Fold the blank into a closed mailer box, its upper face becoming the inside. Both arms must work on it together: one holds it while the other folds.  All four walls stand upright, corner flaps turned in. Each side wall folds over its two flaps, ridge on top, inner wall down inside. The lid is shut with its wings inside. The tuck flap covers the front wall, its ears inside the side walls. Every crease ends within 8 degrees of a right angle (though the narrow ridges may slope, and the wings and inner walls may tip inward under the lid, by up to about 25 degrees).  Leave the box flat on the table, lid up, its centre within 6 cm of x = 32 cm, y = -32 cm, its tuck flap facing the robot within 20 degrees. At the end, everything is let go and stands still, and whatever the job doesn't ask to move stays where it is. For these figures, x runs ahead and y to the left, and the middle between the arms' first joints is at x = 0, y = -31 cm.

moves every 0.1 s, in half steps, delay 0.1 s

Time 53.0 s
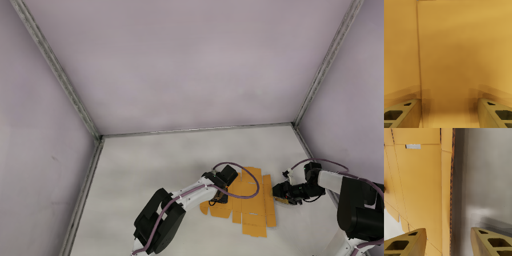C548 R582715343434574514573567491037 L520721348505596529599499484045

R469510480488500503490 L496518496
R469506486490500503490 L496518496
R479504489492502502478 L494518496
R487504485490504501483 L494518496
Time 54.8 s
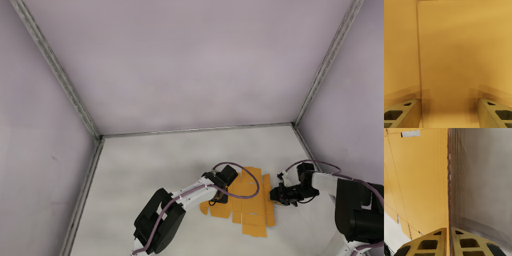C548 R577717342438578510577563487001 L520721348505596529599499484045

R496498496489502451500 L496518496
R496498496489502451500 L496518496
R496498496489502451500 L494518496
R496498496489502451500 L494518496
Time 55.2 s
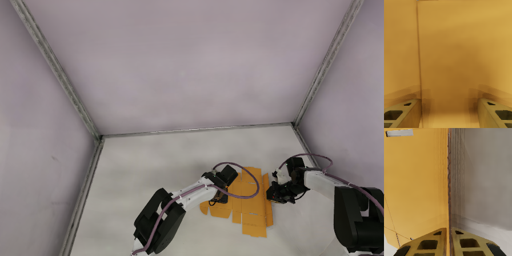C548 R576716342459591507590541485001 L520721348505595529599499484045

R496500496489502451500 L494518496
R496500496489502453500 L494518496
R496500496489502453500 L494518496
R496502500489500453500 L494518496
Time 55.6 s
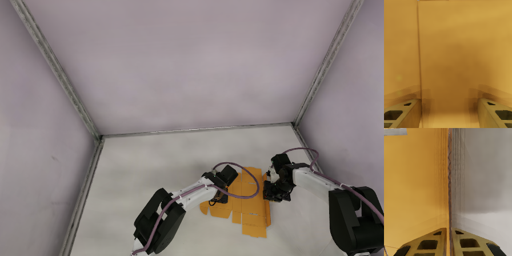C548 R575715341483598503597517484001 L520721348506595529599499484045

R500502500490500465500 L494518496
R502504500493500480500 L494518496
R504502498494500492500 L494518496
R504502498496500496500 L494518496
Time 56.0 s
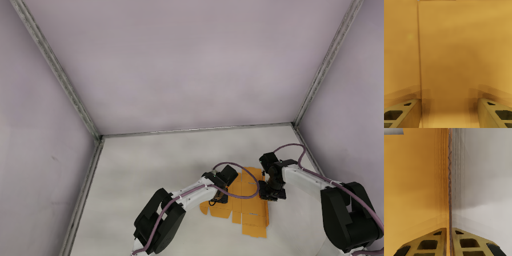C548 R574715342498600501599502483001 L520721348506595529599499484045

R504502498494498496500 L494518496
R504502498496498496500 L494518496
R504504498496498496500 L494518496
R504504498 L494518496
R504504498 L494518496
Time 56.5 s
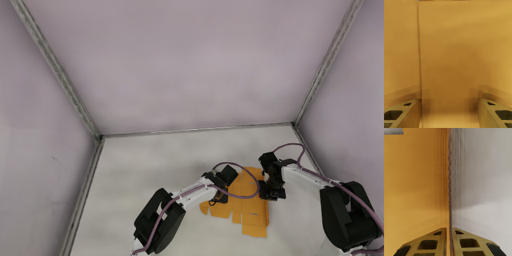C548 R574715342500600500599501484001 L520721348506595529599499484045

R502502496 L494518496
R502500496 L494518496
R502500496 L494518496
R502500496 L494518496
R502502496 L494488496
R502502496 L494458496
R502502496 L494446496
R502502496 L466444492496502502500
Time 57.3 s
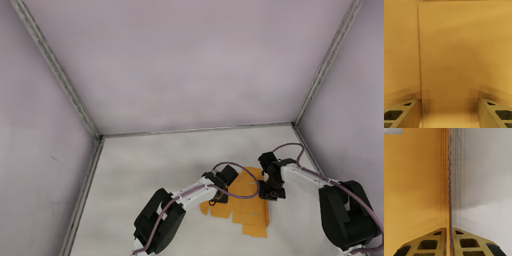C548 R575715342500600500599500484001 L520720348505596529599499484045

L441446489492504498500
L441450489494504496500
R496500498 L424444490492504496500
R492498496 L420444492494506494500
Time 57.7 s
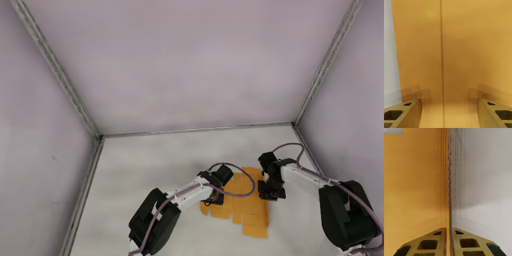C548 R575715341500600499599500484001 L514719345504597523599500484045

R492498496 L434450490494508494500
R480498491500502500500 L431450488494510494500
R471498488 L429452488494512494500
R469498488 L439456487494510494500
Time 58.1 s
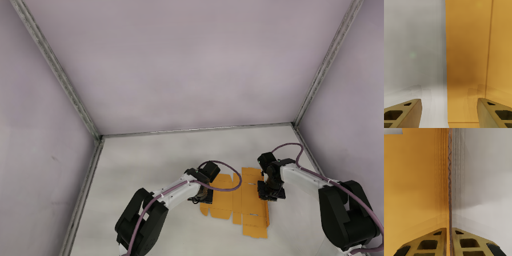C548 R574715341501600499599499485001 L504717344505598519599498484045

R451498483502506502500 L433454488494510494500
R435498480502508504500 L427454486492510494500
R439498485504508504500 L435458480492510494500
R433498484506510504500 L427460484492510494500
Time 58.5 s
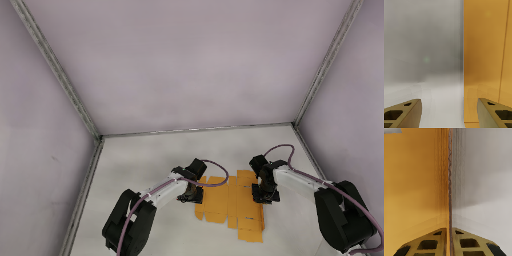C548 R567715337503600496599496487001 L492715343507599514598495483045

R429498484506514504500 L423462486490512493500
R438498491506514506500 L437466485492512496500
R432498490508514506500 L428468492490512495500
R428498492508516506500 L426472496490514495500
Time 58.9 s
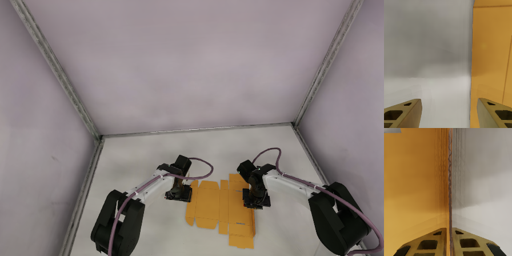C548 R558715332504600496599496486001 L481714343508599509598493483045

R434498496508514506500 L440472497492514494500
R424498494508512506500 L430472502490512493500
R418496496508514508500 L430474504488514493500
R428496500508512508500 L444474503490514493500
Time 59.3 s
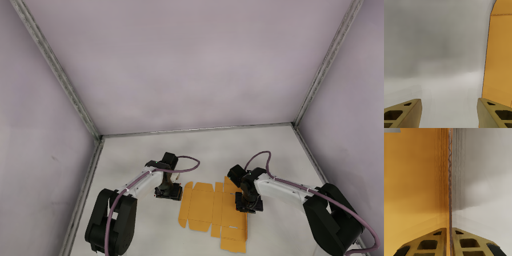C548 R550715328505600496598494483001 L470714344510599504598491481045

R418498496507512510500 L452500507490512493500
R412498491507514510500 L460532500484514495500
R424496496507514510500 L472532494486512495500
R416498493507514510500 L484514495490510495500
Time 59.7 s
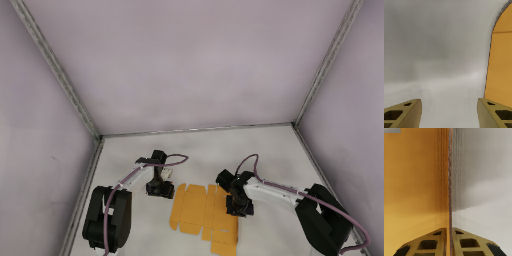C548 R540715325506600496598493482001 L462717346511599498597489479045

R412498491505514510500 L494488500498508494500
R424498498507512510500 L500482500500508494500
R430498498507512512500 L500482500500506496500
R442498501505512512500 L498482502500504496500
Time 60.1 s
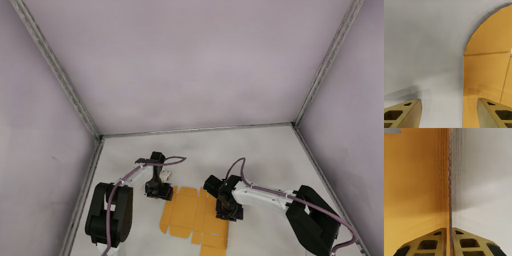C548 R532715322507600497598493481001 L461719346512599495597488477045

R452498507505512512500 L498482502
R459498510505508512500 L498484500
R467498512505508512500 L498488496
R469498512505506512500 L500492496
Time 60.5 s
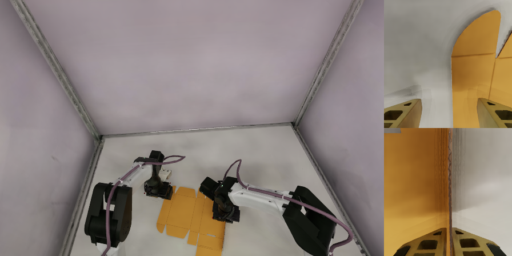C548 R528715321507600497597493478001 L461718346513599495596486476045

R469498512505506512514 L500492500
R469498512505506512509 L500492502
R471498512505504512506 L500492504
R475496517507502510500 L500492504
